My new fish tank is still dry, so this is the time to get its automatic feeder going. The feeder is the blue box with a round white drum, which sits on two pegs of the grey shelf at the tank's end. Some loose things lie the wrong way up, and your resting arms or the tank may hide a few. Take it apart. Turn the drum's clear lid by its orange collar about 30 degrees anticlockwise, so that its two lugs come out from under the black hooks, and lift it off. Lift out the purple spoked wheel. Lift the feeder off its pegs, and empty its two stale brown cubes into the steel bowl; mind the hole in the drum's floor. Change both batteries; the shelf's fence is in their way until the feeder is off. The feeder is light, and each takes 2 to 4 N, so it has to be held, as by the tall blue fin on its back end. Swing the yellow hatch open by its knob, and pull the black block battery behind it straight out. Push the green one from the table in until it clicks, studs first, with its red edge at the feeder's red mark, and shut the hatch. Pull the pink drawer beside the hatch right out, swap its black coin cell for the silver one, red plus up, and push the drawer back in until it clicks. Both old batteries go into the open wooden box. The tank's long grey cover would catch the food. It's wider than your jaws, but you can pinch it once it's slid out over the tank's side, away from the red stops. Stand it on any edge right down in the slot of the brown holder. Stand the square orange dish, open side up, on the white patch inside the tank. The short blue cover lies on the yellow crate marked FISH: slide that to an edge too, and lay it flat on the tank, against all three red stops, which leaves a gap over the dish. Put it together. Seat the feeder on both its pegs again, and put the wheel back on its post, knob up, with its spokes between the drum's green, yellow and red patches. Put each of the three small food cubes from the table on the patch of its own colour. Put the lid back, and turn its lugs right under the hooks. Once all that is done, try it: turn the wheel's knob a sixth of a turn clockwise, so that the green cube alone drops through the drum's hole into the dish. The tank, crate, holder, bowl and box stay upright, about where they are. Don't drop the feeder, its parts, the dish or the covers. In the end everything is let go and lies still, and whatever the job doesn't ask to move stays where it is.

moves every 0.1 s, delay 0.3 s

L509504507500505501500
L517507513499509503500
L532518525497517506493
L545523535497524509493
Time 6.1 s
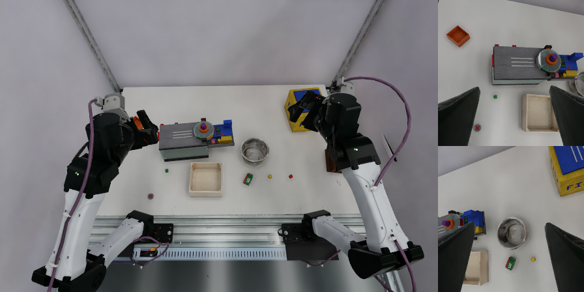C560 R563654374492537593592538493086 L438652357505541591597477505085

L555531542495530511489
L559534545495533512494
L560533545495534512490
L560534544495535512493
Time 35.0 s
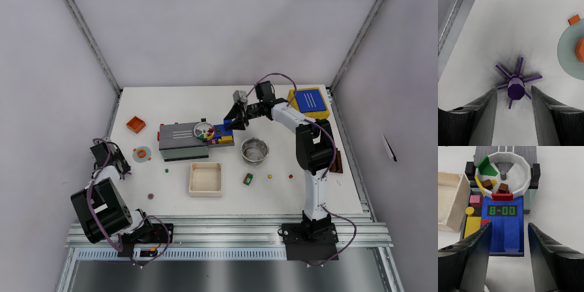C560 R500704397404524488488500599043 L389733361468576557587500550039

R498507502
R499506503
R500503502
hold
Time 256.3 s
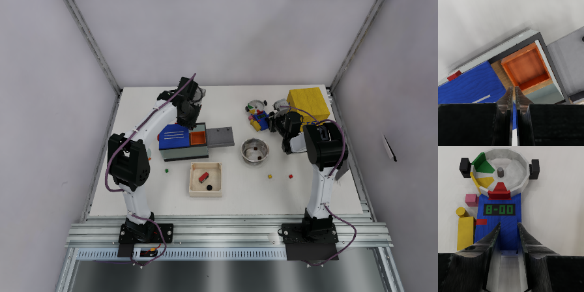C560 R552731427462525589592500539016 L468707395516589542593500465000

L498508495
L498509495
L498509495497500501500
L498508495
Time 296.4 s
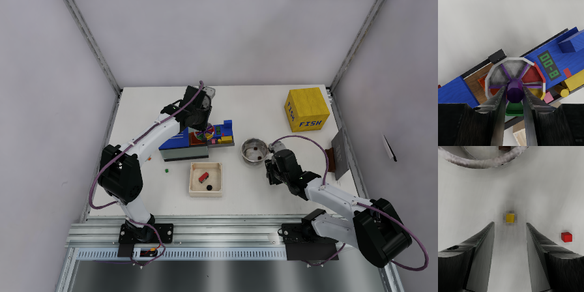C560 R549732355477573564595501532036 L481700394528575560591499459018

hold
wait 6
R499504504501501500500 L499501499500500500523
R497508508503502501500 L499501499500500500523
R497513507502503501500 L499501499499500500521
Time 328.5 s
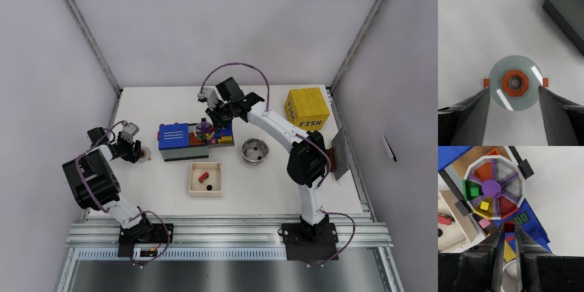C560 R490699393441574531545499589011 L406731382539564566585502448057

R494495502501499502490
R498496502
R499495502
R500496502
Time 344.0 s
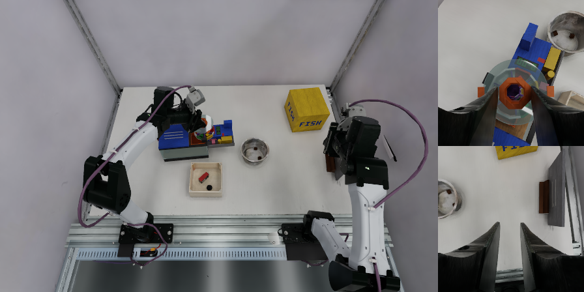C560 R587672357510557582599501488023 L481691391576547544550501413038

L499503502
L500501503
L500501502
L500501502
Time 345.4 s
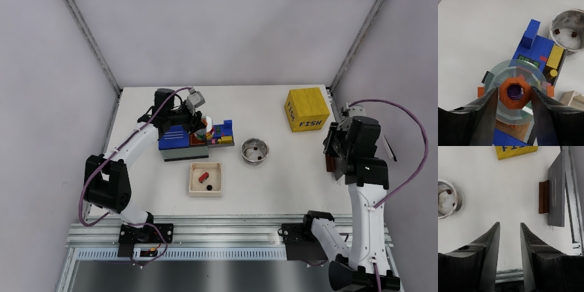C560 R587672357510556582599501488023 L481693392576547545550501413038

L501507501495498508490
L501505500495499508490
L502501499497500508490
L503498499499500507490
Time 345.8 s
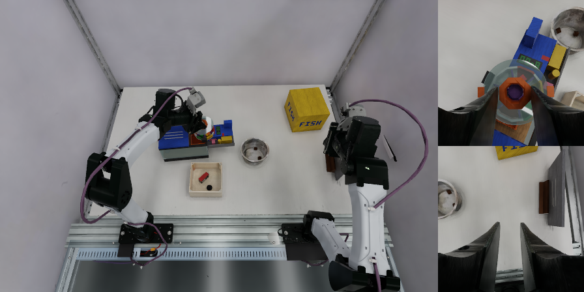C560 R587672357510556582599501488023 L481696393575549544551499414038

L503497501500501506490
L503496500501501505490
L502496500501501504490
L501495499502501504490
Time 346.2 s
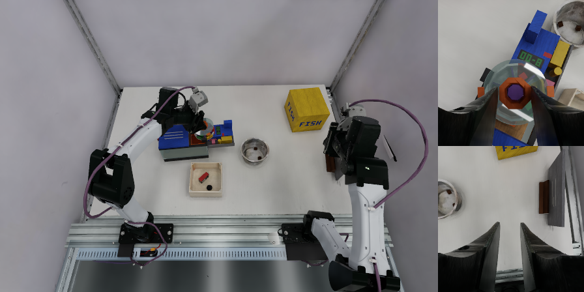C560 R587672357510556582599501488023 L482697393573554542552497415038

L502494500502501503490
L502494500503501503490
L502494500502501502490
L501497500
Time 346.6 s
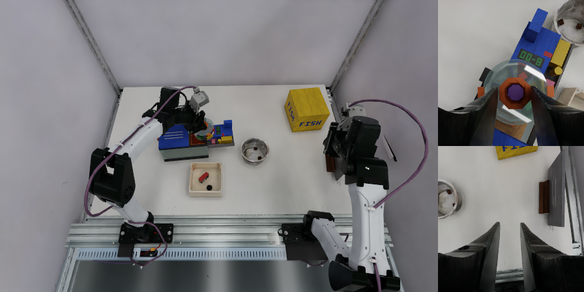C560 R587672357510556582599501488023 L482697393572556542552497415038

L499497500
hold
hold
hold
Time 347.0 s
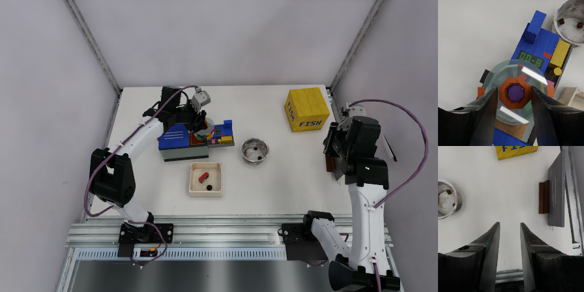C560 R587672357510556582599501488023 L482696393571556542551500414038

L499503498498500504490
L498508497496500508490
L498508497496500507490
L500513498495500507490
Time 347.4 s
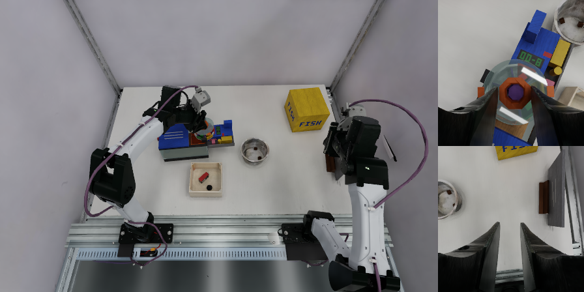C560 R587672357510556582599501488023 L482696393571557542551500414038

L500516499495500506490
L501516501497500504490
L502515501
L500511500
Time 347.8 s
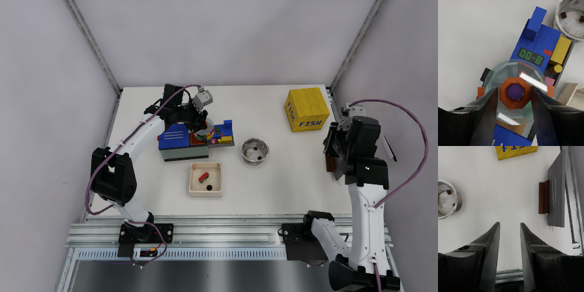C560 R587672357510556582599501488023 L482697393567562541551501414038

L500513499
L500515499
L500515499
L500515498
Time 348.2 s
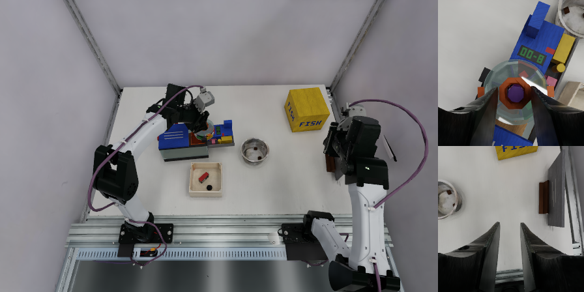C560 R587672357510556582599501488023 L482698393566564540551501414038

L500513499
L500512499
L501512499
L500512499
L500510499
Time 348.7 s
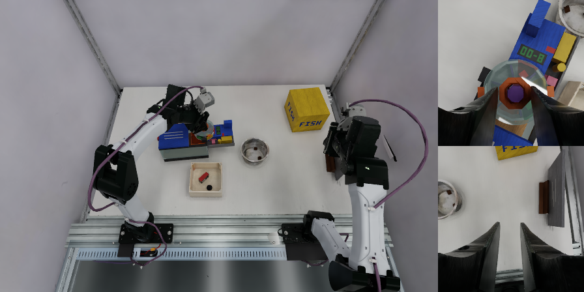C560 R587672357510556582599501488023 L482699393566564540551501414038

L501507500
L501502500
hold
hold
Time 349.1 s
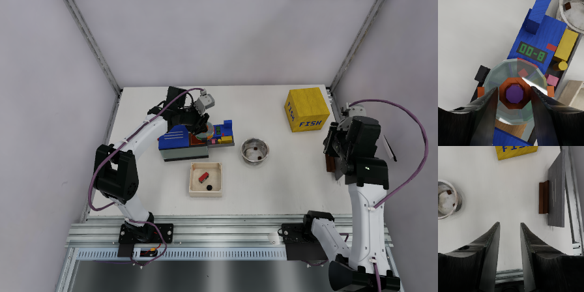C560 R587672357510556582599501488023 L482702392566564539551501414038

hold
hold
L500501499499500500514
hold
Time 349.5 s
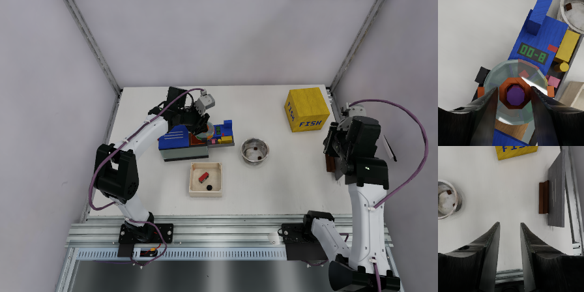C560 R587672357510556582599501488023 L482702393566564540551501414038

hold
L500501499499500500489
L499501499499500500487
L499501499499500500490
hold
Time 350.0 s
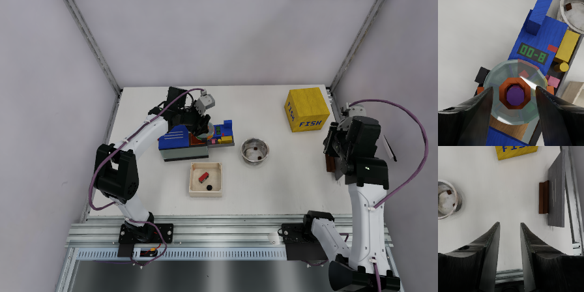C560 R587672357510556582599501488023 L482702393566564540551501414049

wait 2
L500501496498505500500
L501502494498510500500
L501502494498513500500
L502499495498514499500
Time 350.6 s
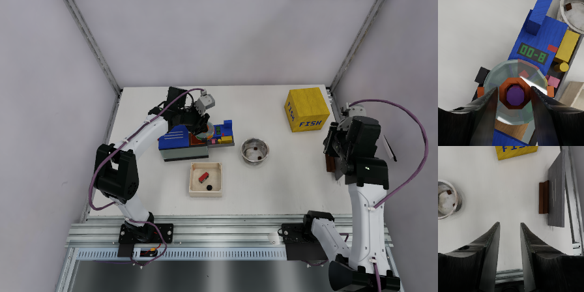C560 R587672357510556582599501488023 L482702393566564540551501414038

L501500494498515500500
L500500494498515500500
L500500493498515500500
L500500492498515499500
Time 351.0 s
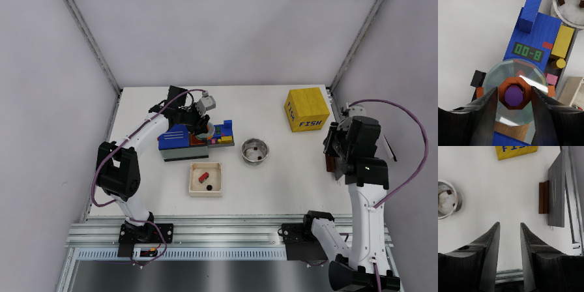C560 R587672357510556582599501488023 L483703392569565533542501409038

L499500492498515499500
L499500492497515499500
L499500492497515500500
L499500492497515500500
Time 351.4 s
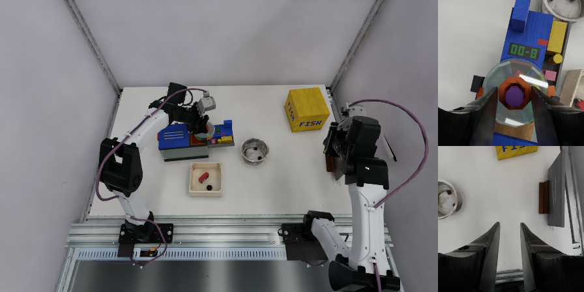C560 R587672357510556582599501488023 L483703392572565525531501405038

L499500492497515500500
L499500492498515499500
L499500493498513499500
L499499494498512499500
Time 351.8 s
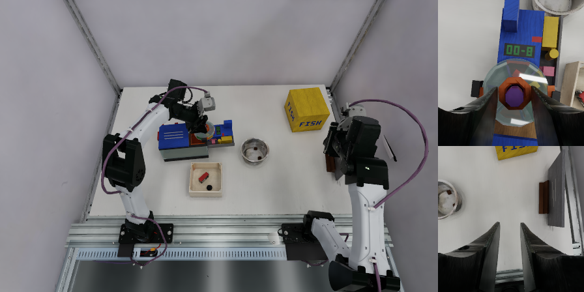C560 R587672357510556582599501488023 L483703392574566514518501402038

L499499496499509499500
L499499498499507499500
L500499498499505498500
L500499498499504498500
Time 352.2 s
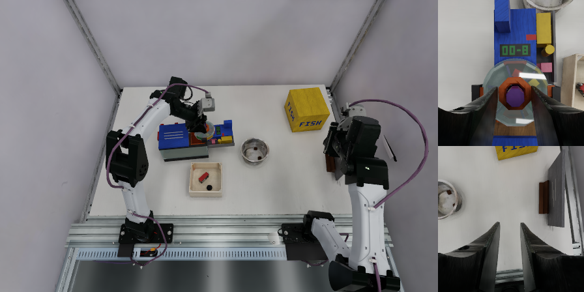C560 R587672357510556582599501488023 L483703391575566507509501400038

L500499498499503498500
L500499498499503498500
L500499498499503498500
L501499498499503498500
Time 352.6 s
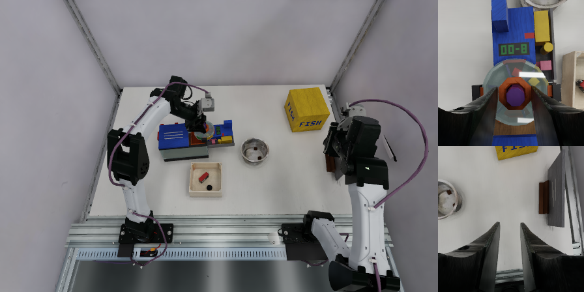C560 R587672357510556582599501488023 L483703391575566505506501400038

L501499498
L501499498
L501499498
hold
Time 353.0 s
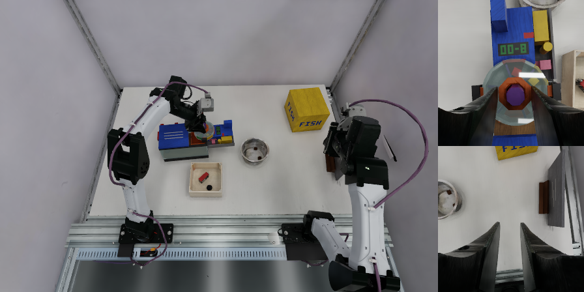C560 R587672357510556582599501488023 L483703391576565504504501400038

hold
hold
L500499500500500500518
L500499500500500500518
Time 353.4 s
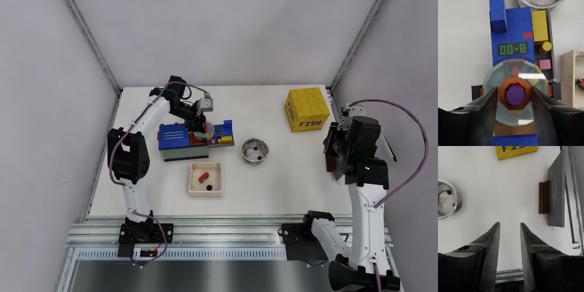C560 R587672357510556582599501488023 L483703391576565503504501400038

L500499500500499500513
hold
hold
hold
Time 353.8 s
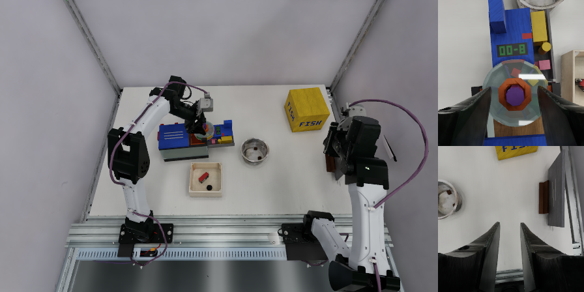C560 R587672357510556582599501488023 L483703391577564503503501400055

hold
L498489498498498501500
L497479497497498502500
L497463503499490502500
L497452509502482502500
L494449510503467502500
L493439512505455502500
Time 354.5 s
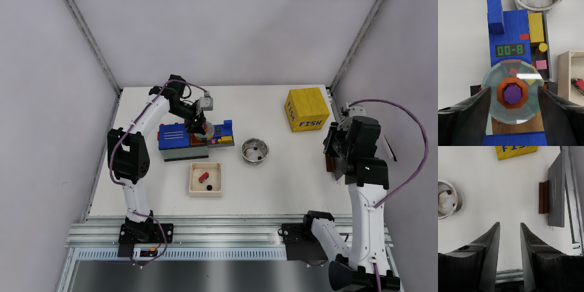C560 R587672357510556582599501488023 L483700391577564502504500400055

L493439511509447500500
L493448511508443499500
L489471512506441498500
L487485516504439498500
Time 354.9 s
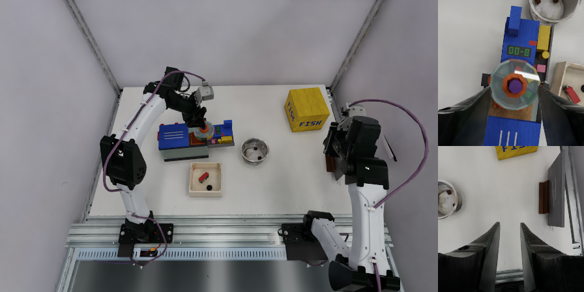C560 R587672357510556582599501488023 L482688392571567521529498404055

L485494516504439498500
L484491515506438498500
L485493514509440497493
L486496512510441497493
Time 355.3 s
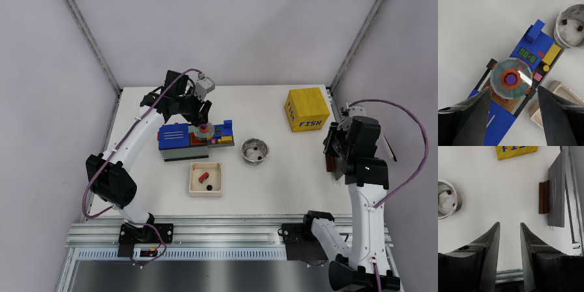C560 R587672357510556582599501488023 L481682390552569551570500429055

L487504511510447496489
L489510511509453497493
L490517511507463498492
L492520510505470500500
